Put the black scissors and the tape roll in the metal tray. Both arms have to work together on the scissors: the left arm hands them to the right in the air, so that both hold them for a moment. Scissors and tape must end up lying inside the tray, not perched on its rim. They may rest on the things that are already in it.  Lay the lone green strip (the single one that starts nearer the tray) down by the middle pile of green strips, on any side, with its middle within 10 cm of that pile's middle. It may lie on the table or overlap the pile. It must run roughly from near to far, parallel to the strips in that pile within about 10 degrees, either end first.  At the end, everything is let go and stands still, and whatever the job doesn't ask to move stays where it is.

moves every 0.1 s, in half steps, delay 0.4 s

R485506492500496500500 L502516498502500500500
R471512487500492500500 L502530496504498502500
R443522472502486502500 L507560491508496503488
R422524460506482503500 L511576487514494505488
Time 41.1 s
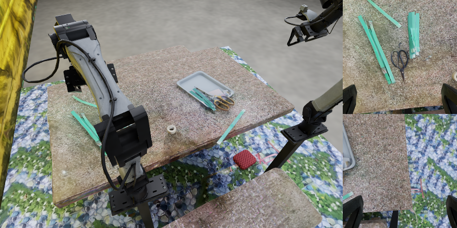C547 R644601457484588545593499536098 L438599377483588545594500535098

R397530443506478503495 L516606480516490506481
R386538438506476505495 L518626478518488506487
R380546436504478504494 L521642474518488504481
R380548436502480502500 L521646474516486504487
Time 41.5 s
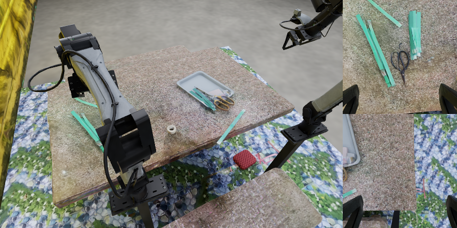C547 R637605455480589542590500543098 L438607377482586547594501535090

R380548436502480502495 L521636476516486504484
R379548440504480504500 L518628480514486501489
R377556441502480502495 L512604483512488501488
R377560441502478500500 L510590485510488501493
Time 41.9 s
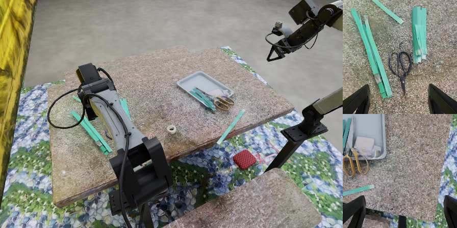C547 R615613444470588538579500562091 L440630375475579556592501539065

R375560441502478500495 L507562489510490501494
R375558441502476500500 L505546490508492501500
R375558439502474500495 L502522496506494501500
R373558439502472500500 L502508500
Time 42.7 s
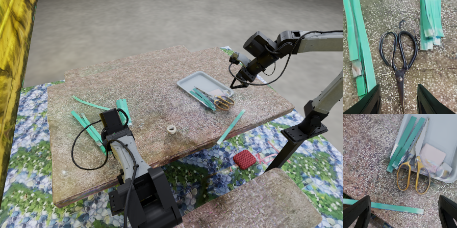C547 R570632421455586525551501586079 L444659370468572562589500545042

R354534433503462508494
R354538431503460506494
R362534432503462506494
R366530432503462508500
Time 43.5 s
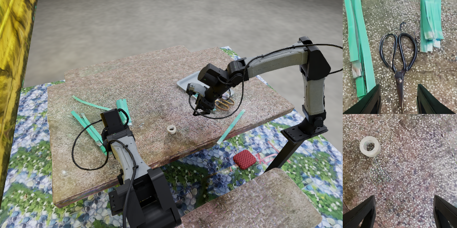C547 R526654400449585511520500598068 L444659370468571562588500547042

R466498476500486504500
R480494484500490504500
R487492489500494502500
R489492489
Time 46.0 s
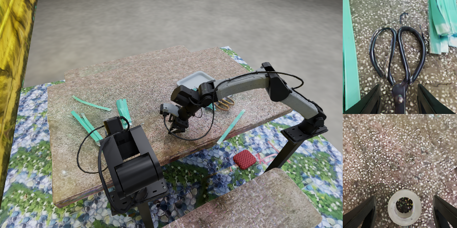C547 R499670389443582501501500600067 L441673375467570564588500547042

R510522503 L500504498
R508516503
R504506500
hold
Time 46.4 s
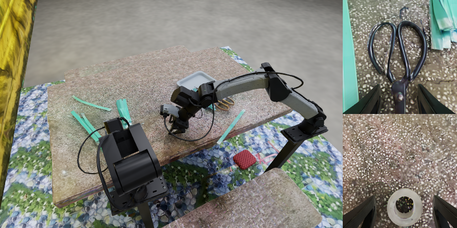C547 R500672389443582501501500600067 L442674375467571563588500547042

hold
hold
hold
hold
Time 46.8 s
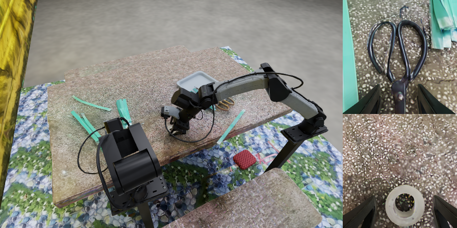C547 R501674389445583501502500600067 L442674375467571563588500547042

R500498502502500502462 L500502498500500500465
R500498502502500502462 L500502498500500500465
R500496502500500500481 L500502498498500500485
R502494500500500500488 L500502498498500500488
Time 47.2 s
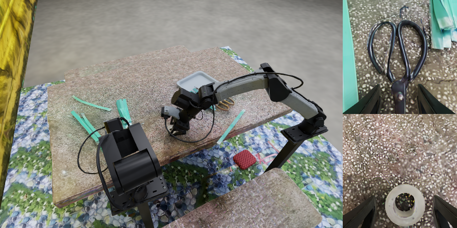C547 R501674389445584501502501600067 L442674375467571563588500547042

R502494500500500500488 L500502498500500500488
R502494500500500500488 L500502498500500500488
R504478504
R503460506
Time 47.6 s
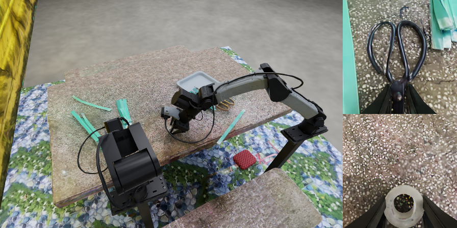C547 R501675389444583501502500600041 L442674375467571563588500547020

R511434527 L500484498
R513408548500504504490 L500468498
R522406583501514508490 L500438504
R528402625501526514490 L497416514
R544418657501536514490 L499388528512500505490
R553440672503540512490 L502366544517502508490
R561458671503542508490 L520372562521516508490
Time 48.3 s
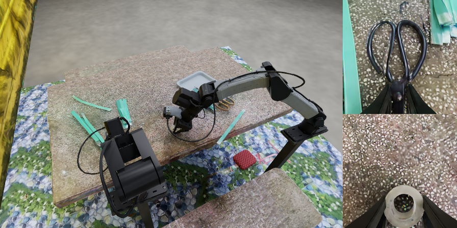C547 R506672392450587502504500600041 L443673372469575559588500547020

R564464667503542508490 L539392570521528506490
R562460667503542510490 L578422584516552504490
R561454669503542510490 L607438599514570501490
R561452669503542510490 L629448612512584499490
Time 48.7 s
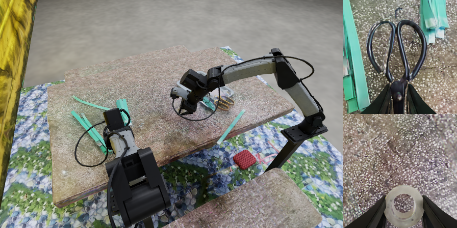C547 R513666415449585511521500598041 L446663373471577558590501544020

R563452669505540511490 L641450615514592497490
R564454667505540511490 L649446618516596498490
R564454667505540509490 L653446616517598496490
R555456656507538509490 L657446614517600494490
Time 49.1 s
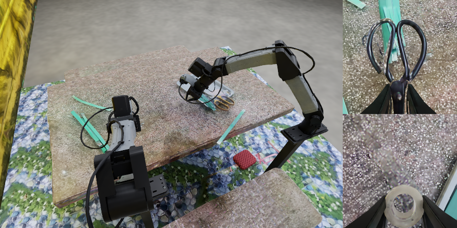C547 R524667441454586522542500591041 L458656384487576564598501519020

R546468645507538509490 L660444613517600492490
R537508612504528504490 L654444606519598492490
R530534585500520502490 L647446595517594490490
R516548556500510502490 L629448579517582490490
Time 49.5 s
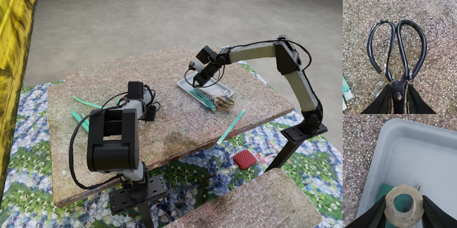C547 R536664467459585532561500579041 L479656400519577561596499472020

R504546541504506504490 L614448570519572488490
R499538526 L589450553519558488490
R507546515 L570452541517546488490
R511540511 L548456525515532489490
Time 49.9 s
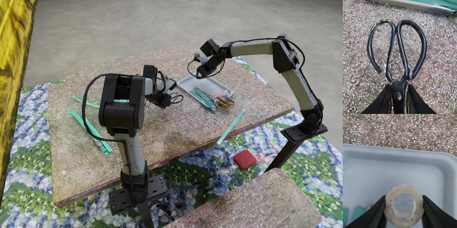C547 R543666483463584539572499570041 L500654416545577545574496433020

R511530511 L534458518515520489490
R509516513 L527460513513514489490
R507512515 L523462512511510489490
R507512513 L523462512511510489490
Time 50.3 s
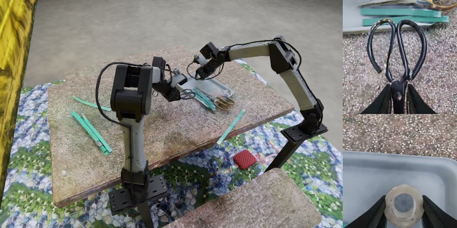C547 R542670486461582541572500569041 L511653423556576533554496416020

R507512515 L523462512509508489490
R507512513 L519468510509506491490
R505508509 L514478505505504494490
R502500504 L506488503
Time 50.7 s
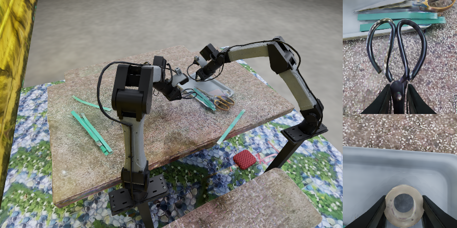C547 R542672486461583541572500569041 L512652424558575532551497414020

R498494502 L502490504
R498496500
R498496500
R498496500
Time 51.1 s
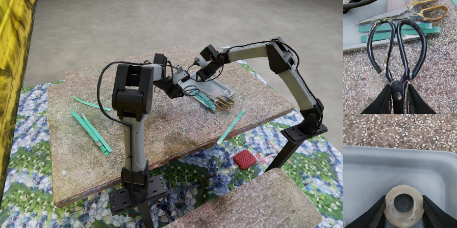C547 R543674487463583541573500568041 L514649425562572532548498412020

R498496500
R498496500
R498496500
R498496500
R498496500
hold
R498496500
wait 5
R498498500500500500516
R498496500500500500516
R498496500500500500512
hold
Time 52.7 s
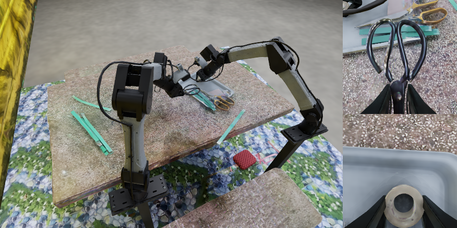C547 R543674487462583541573500568041 L515648425562571532548498412020

R498496502
hold
R500484500
R502472498
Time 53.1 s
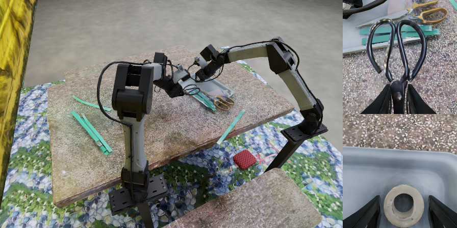C547 R543674487462583541573500568056 L515648425562572532548498412020

R501440494
R499410490
R496398476505478509506
R496388463508458517506
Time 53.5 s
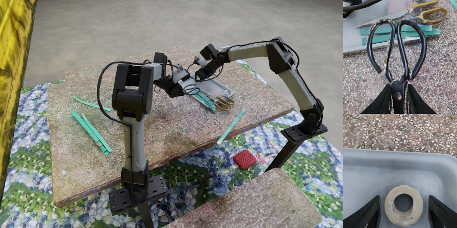C547 R543673487463584541573499568056 L514648425562572532548498412020

R499398434506434519511
R503424410504418517508
R510450399503408514512
R513458393503402514508
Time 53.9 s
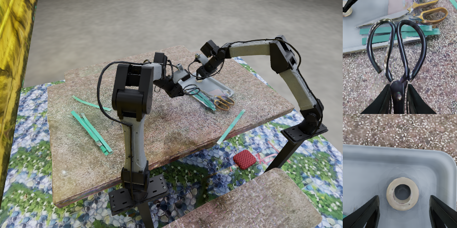C547 R545666485463585538571499570060 L514648425562572532548498412020

R511454389504400519512
R510448384504398521508
R508448384504398521512
R505450390504398524508
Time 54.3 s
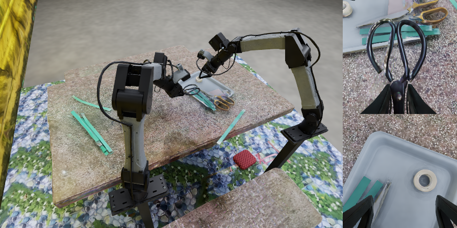C547 R545655473446581521541503591075 L514648425562572532548498412020

R490452402505408527510
R472448415509416531506
R456470421506442525500
R444498422502464516500
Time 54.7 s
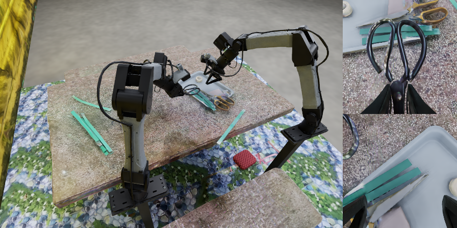C547 R548652456440579490494508600091 L514648425562572532548498412020

R447514432497480510500
R457516451495488506500
R479518472492496501500
R489516485492498499500
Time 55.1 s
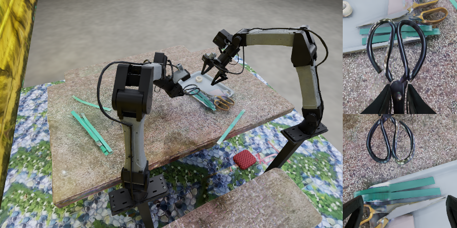C547 R545644445439574472460502592098 L514648425562572532548498412020

R493510487494498499500
R493508487494498499500
R493508487494498499500
R493508487494498499500
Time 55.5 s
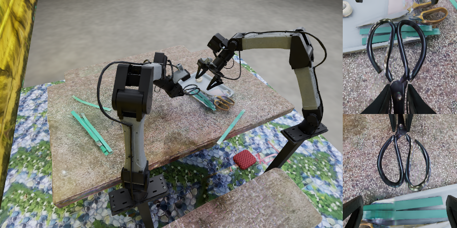C547 R539645439438572469454499589098 L514648425562572532548498412020

R495506487
R497500492
R498498496
hold
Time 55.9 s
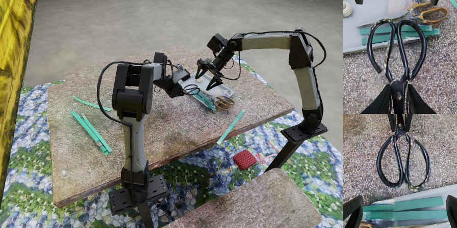C547 R539646439438572468454500589098 L514648425562572532548498412020

hold
hold
hold
R490508497
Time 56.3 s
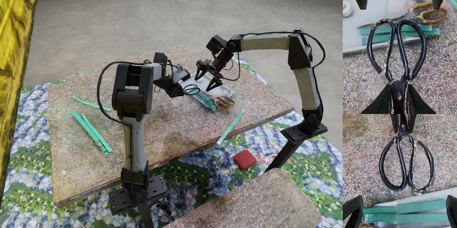C547 R538647438439572466454502589098 L514648425562572532548498412020

R479516494
R465526488500498500500
R457534486
R457526484
R461516484
R467504489
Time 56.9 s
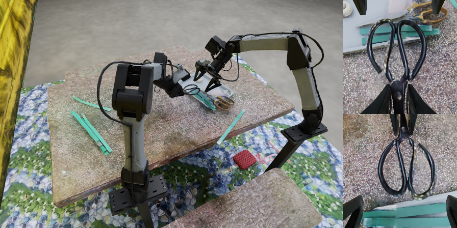C547 R536648437439571466453502588098 L514648425562572532548498412020

R469498493
R482500500
R491504505
R499506510
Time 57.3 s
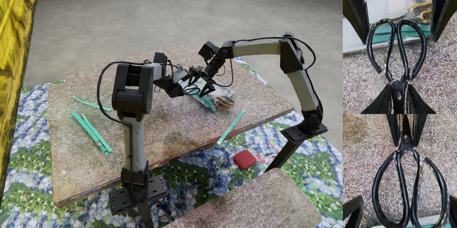C547 R529652433439571463451503587098 L514648425562572532548498412020

R499504510
R499504510504502498469
R499504510504502498469
R501502506502500500484
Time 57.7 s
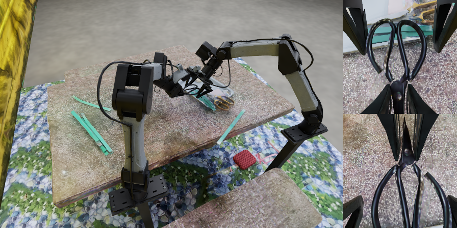C547 R526652431439570463451504587098 L514648425562572532548498412020

R502502504502500500487
R502502504502500500487
R502502504502500500487
R502502502
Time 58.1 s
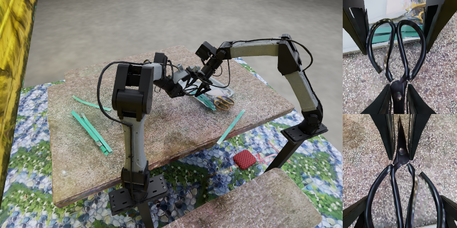C547 R526652432439571465452503588080 L515648425562572532547498412020

R502502502
R502502502
R502502502
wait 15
L502500500500500498523
L502500500500500498523
L502500498500502498516
R496488500 L501502494
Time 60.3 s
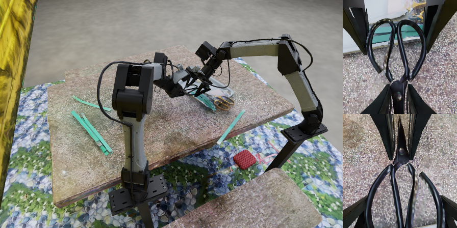C547 R525652432439571465452501588080 L515648425562572532547499412020

R494486499 L501502494
R494488497 L503502494
R494488497 L491492489
R494488499 L480480484
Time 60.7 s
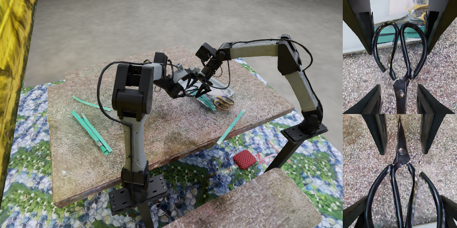C547 R526654432440572466453502588080 L515648426562571533549498413042

R505490515500508504490 L477466474500502502500
R515494532500516504490 L475458469
R538504560498532502490 L506470462497494506500
R563502591498548500490 L534490459495488510500
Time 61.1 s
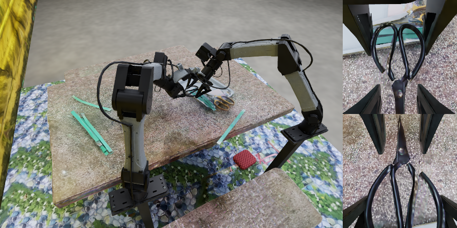C547 R527654432440572466453502588080 L515647425562571532548498412042

R586498627500566500490 L572522447486480515500
R598498647500578498490 L601548440480474520500
R598508641498582496490 L613560435476464524500
R593516632496584496490 L613562437475456526500
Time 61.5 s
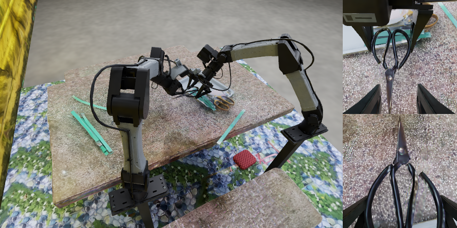C547 R529657436437571470459502591080 L513639420562571534548500412042

R574530600496564496490 L612562443477452526500
R561538576496546496490 L611564451479448528500
R539544548498528496490 L604564462481448528500
R525556529498518496490 L598562468483450526500
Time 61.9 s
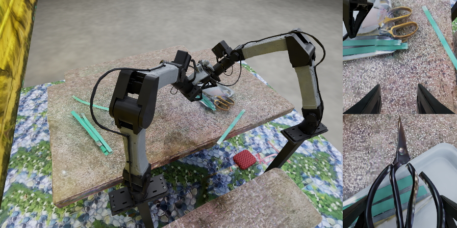C547 R542659459429570495494500600080 L535640409556576532551498414042

R517564514498512496490 L579552478490454523500
R518574506495508493490 L568546485494460521500
R520562502495508491490 L545542494496466518500
R518542504495508493490 L532540501498472516500
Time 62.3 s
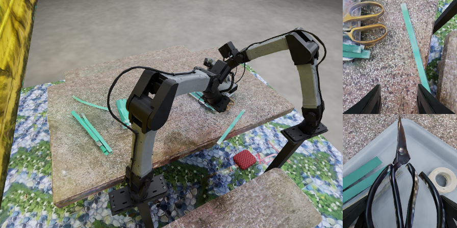C547 R549663470429570510515500599080 L558646396543585530563495422042

R515526508498508496490 L509536507499480514500
R513524507498508496490 L499534510501486512500
R515524508497508494490 L493532509501490512500
R516526506497508494490 L493532509501492512500
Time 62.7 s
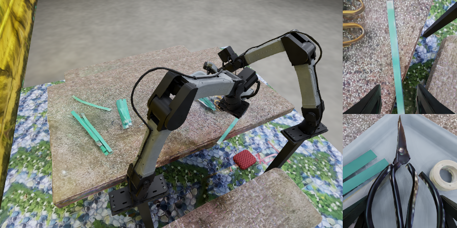C547 R550670470430570510515501599080 L571649391534589530573495432042

R514522505498506496490 L493534507501494512500
R510520503498504496490 L491536507501494512500
R506510503 L492532503501496510500
L494518501501496506500
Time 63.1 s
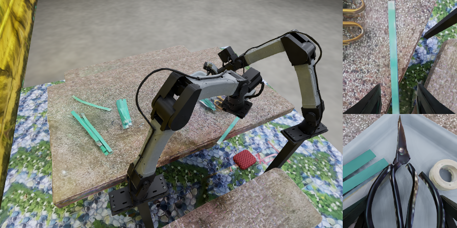C547 R550670470430570511516501599080 L573649391532590531576495435042

L496508500
L498506500
L498506498
L498506498
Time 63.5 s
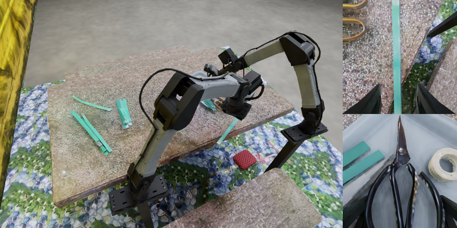C547 R552673471432572512519501598080 L572652392527591532578499437042

L498504498
L498504498
L498504498
L498504498
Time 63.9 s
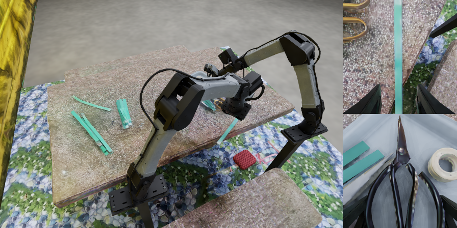C547 R552673471432572512519501598080 L572653392526591533579500438042

L498504498
L498504498
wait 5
R498498500500500500514
R498498500500500500512
R498498500500500500509
hold
hold
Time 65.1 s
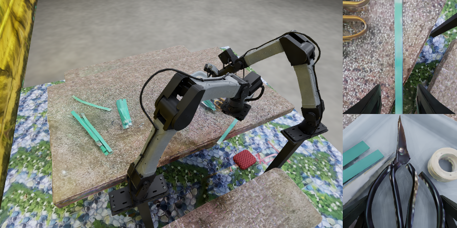C547 R552673471432572512519501598081 L572653392526591533579500438042

hold
R498484500 L507510507
R498470502 L513524515
R500438500 L523548530
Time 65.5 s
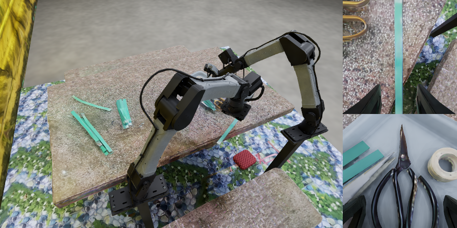C547 R552673471432572512519501598092 L572653392526591533579500438042

R500404502506500505500 L532562545
R511378493507500509500 L533562548502502498495
R519362488511500511500 L531554547504502496495
R530382479509500509500 L520536538505502494500
R537412472505500507500 L513526529505500494500
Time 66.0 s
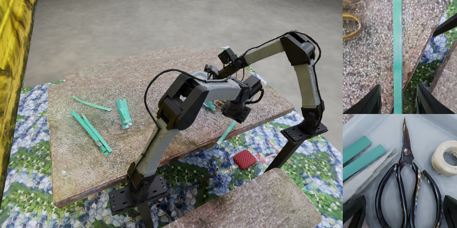C547 R553672469435575509519504598092 L574660393524592532579500438042

R537452472 L508516523505500494500
R533476473 L502520516
R522488482 L495520512
R515492487 L491516509
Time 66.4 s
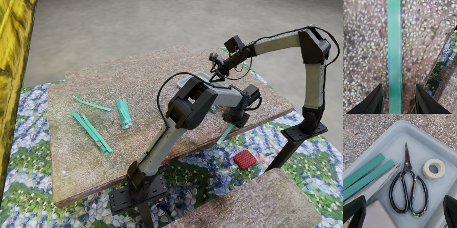C547 R556653467432572513519501598092 L577672397524592531578501438038

R511494491 L493508509
R511496491 L493506509
R509496493 L493506509
R509494493 L493506509
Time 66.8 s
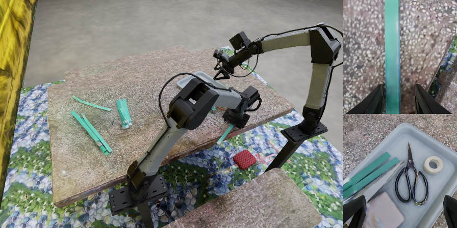C547 R560649465431572513520502598092 L579674399526591533578500438038

R507494495 L493506509
R504496496 L493506507
L496504504
L496504502
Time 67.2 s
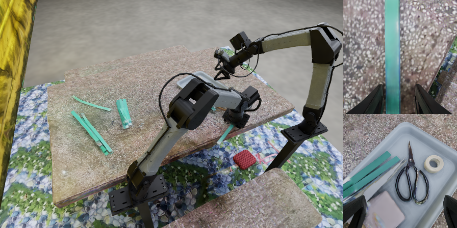C547 R560649464432572512520502598092 L579674399526591533578500438038

L498504500
L498504500
L498504500
L498504500
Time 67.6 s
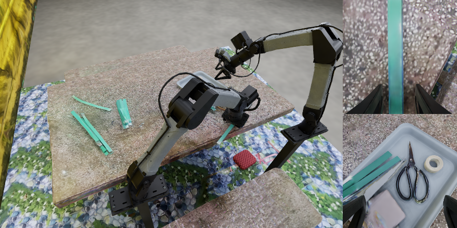C547 R561648464431572512519501598092 L579674400527591533578499438038

L498504500
L498504500
L498504500498500502469
L498504500498500502469
L498504498498500502487
L500504496500502502493
L500504496500500502493
L500504496498500502493
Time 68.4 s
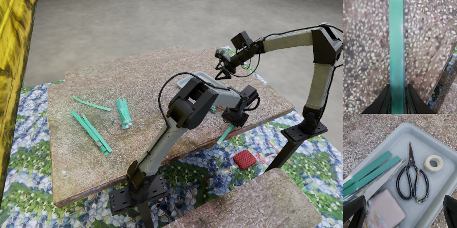C547 R561648464431572512519501598092 L578674400527591533578500438017

L498488496
L498470498
L492434501
L489400507
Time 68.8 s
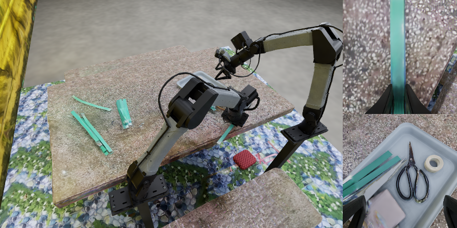C547 R561648464431572512519501598092 L578674400527591533578500438015

L472380519507494491490
L461362532514488483490
L427362543516478480490
L393384542516470483490
